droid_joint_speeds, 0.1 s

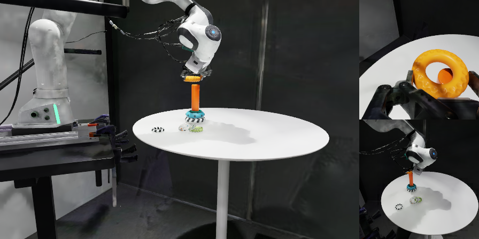R joints -3 28 -6 -108 64 110 49, 624 101 225, 7 81 -58, 100 -9 -1, 85. Camera 119 -1203 345, 31 92 -23, 95 -32 0

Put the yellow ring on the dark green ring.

[0.01, 0.08, 0.01, 0.10, 0.00, 0.00, 0.03, 0.48]
